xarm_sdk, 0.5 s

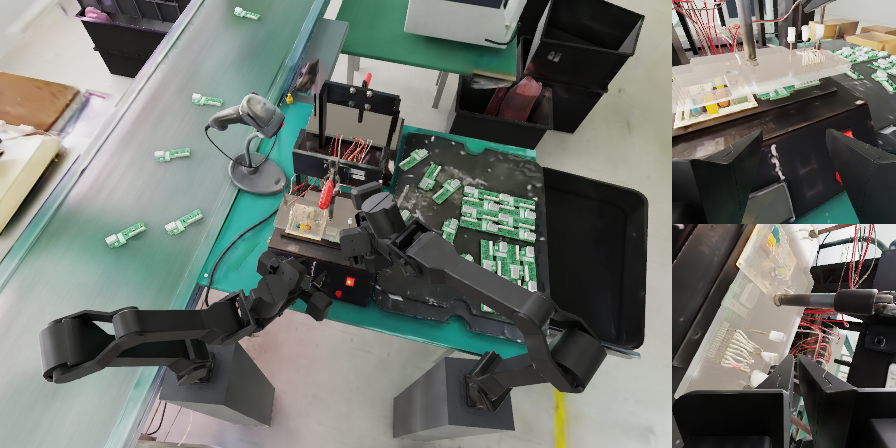R 310 -21 183, 68 40 -62, 56 26 78, 3. L 216 74 106, 77 -52 -37, -57 -82 0, 51. Camera -142 12 942, 50 2 -87, 8 -100 2
right.set_servo_cartesian([310.2, -20.5, 182.5, 128.3, -2.6, 118.3])
right.set_gripper_position(32)
left.set_servo_cartesian([215.8, 73.9, 105.7, -179.5, -68.4, -34.9])
left.set_gripper_position(501)

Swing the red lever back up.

right.set_servo_cartesian([275.3, 8.4, 268.7, 116.8, -7.2, 134.5])
right.set_gripper_position(363)
left.set_servo_cartesian([215.9, 74.0, 105.7, -179.3, -68.3, -35.1])
left.set_gripper_position(500)
